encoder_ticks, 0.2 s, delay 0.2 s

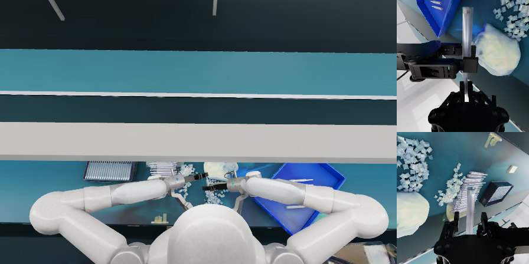R joints -75 122 61 -132 -33 -22 23, 283 -21 212, 10 66 -74, -35 72 60, 40. L joints 76 122 -54 -132 29 3 -13, 336 -5 230, 34 -77 -54, 13 60 -79, 6. Camera 67 26 1244, 43 0 -90, 1 -100 0
1195,3432,2739,546,1669,1793,2314,40,2917,3439,1430,547,2373,2078,1901,6

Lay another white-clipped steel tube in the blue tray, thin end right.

1195,3431,2739,546,1669,1793,2314,0,2919,3439,1430,548,2373,2077,1902,0
